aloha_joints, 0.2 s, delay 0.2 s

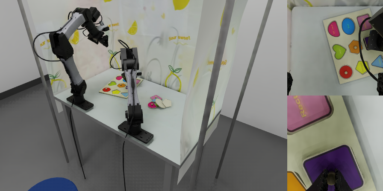R joints 45 135 111 -57 5 54, 358 103 30, 17 3 -99, -17 -98 -6, 10. L joints 11 76 100 -84 7 11, 274 267 325, 49 -1 -87, -3 -100 0, 94. Camera -633 -763 787, 67 51 -54, 60 -80 0
[0.200, 1.330, 1.738, -1.468, 0.117, 0.194, 1.00, 0.779, 2.352, 1.931, -0.996, 0.094, 0.943, 0.11]

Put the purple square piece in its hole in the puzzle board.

[0.200, 1.330, 1.738, -1.468, 0.117, 0.194, 1.00, 0.778, 2.347, 1.928, -0.991, 0.095, 0.933, 0.22]
